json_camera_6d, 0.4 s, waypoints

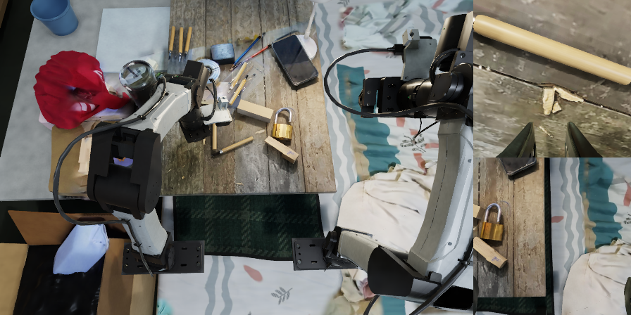R 291 -113 576, 2 -17 98, 100 -1 -2, 98. L -112 -69 857, 1 29 96, 36 89 -28, 22. Camera 824, -1 -33 -95
{"right": {"position": [0.291, -0.113, 0.576], "rotation": [-0.009, -0.985, -0.174, 1.000, -0.006, -0.020], "gripper": 0.098}, "left": {"position": [-0.112, -0.069, 0.857], "rotation": [0.932, -0.350, 0.093, 0.362, 0.890, -0.277], "gripper": 0.022}}

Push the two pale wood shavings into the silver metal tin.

{"right": {"position": [0.291, -0.113, 0.576], "rotation": [-0.010, -0.985, -0.174, 1.000, -0.006, -0.020], "gripper": 0.098}, "left": {"position": [-0.113, -0.061, 0.879], "rotation": [0.932, -0.337, 0.129, 0.361, 0.878, -0.314], "gripper": 0.022}}
